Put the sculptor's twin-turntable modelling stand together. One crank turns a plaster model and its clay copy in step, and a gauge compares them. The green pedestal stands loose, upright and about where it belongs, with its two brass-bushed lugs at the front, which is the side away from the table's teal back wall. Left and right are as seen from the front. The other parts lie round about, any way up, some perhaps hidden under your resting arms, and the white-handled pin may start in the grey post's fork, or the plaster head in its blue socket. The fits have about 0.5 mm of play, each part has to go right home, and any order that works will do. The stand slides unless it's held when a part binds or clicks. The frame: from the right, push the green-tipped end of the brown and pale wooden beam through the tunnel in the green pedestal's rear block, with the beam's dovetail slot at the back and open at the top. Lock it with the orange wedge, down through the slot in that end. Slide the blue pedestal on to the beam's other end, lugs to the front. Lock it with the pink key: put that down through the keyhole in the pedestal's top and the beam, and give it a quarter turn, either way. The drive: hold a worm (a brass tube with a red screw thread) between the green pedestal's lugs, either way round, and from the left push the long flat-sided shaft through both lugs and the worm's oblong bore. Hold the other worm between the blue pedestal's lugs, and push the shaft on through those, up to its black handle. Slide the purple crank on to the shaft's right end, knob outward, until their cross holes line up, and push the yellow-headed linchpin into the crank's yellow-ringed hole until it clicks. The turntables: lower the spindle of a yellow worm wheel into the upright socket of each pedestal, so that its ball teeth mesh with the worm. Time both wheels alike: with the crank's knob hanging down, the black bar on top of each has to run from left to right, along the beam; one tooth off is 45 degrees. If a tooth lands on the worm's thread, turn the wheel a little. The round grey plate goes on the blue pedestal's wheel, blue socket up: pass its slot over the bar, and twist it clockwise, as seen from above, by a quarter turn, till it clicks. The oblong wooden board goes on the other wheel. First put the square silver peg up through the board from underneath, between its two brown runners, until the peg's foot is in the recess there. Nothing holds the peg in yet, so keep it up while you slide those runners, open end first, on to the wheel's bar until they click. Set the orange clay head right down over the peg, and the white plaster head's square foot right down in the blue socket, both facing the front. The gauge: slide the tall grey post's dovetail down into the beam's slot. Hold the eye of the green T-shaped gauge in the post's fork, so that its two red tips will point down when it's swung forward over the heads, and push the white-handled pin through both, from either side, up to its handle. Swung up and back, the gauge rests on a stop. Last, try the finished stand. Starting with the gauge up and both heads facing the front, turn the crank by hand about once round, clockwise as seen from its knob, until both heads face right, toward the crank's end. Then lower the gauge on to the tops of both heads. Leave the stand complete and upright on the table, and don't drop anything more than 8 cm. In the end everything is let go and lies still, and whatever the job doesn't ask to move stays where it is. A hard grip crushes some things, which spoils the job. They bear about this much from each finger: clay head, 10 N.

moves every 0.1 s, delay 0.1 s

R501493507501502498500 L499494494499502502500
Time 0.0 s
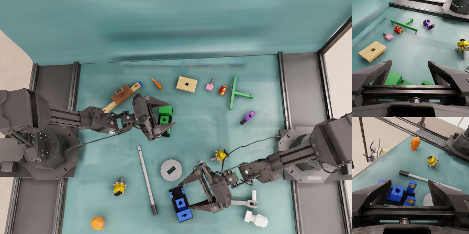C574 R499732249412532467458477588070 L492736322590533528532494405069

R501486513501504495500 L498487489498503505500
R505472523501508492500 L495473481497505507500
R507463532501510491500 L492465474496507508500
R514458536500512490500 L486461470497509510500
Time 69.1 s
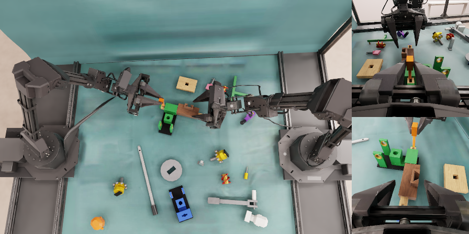C574 R509745328416553508510501599054 L483738334596509472472500404011

L501501498
L501501499
hold
hold
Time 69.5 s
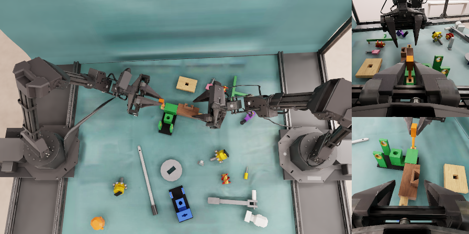C574 R509745328416553508510501599054 L483738334596509472472500404011

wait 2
L500501500
L500502500
L500503500
L501503501
L501504501
L501506501
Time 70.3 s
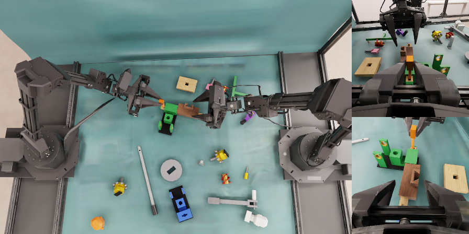C574 R509745328416553508510501599054 L483740334595509472472499404011

L501506501
L502507501
L502506502
L501506501
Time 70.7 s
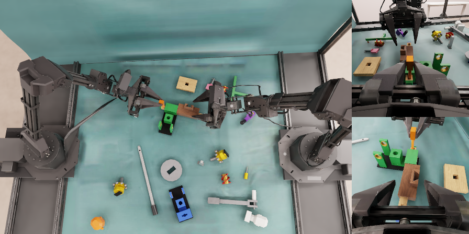C574 R509745328416553508510501599054 L483740334596507472472500404011

L501506501
L501505501
L501506500
L501506501
L500505501
L500506500
L500506500
L500506500
L500505500
L500505500
L500506500
L501511500
L502515501500501501490
L501514501
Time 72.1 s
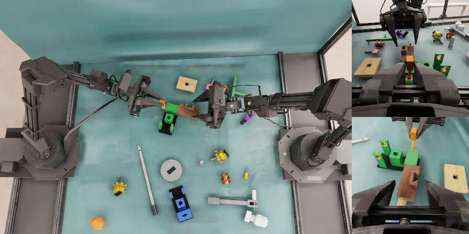C574 R509745328416553508510501599054 L484740334596506471471501404011

L500517501499501503490
L500520500499501504490
L500522500499501504490
L498523499499500505490
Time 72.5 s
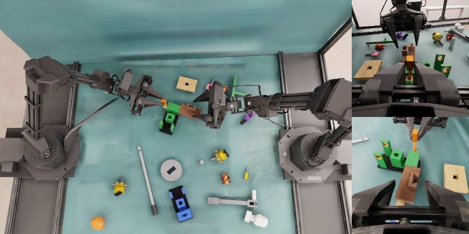C574 R509745328416553508510501599054 L485740334595503470470502405011

L497525499499500506490
L497528498499500507490
L496531498499500508490
L495531498498499509490
